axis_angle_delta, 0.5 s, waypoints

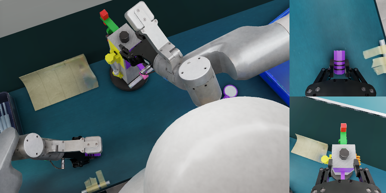R 409 -13 304, 75 26 -60, 34 -94 0, 44. L 243 203 19, -15 -48 -87, -95 30 0, 21. Camera 86 84 1034, 25 -10 -96, -37 -93 0

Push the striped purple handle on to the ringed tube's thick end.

right position: 0.4 0.3 1.4; rotation: 0.02 -0.45 0.89 5.9; gripper: 2.6
left position: 0.2 -0.6 2.9; rotation: -0.01 0.60 0.80 1.9; gripper: 0.0
